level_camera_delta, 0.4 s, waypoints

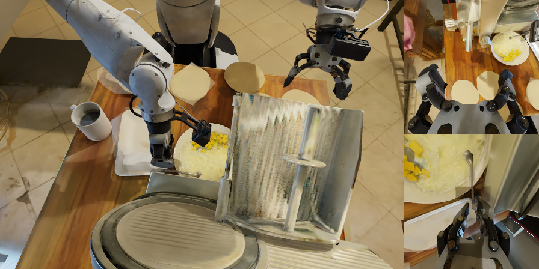R -98 608 225, 3 89 -46, -8 -46 -89, 18. L 266 476 350, -22 57 -79, -96 0 27, 120. Camera 664, 0 89 45, 100 0 0

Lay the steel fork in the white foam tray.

R502524486501499500499
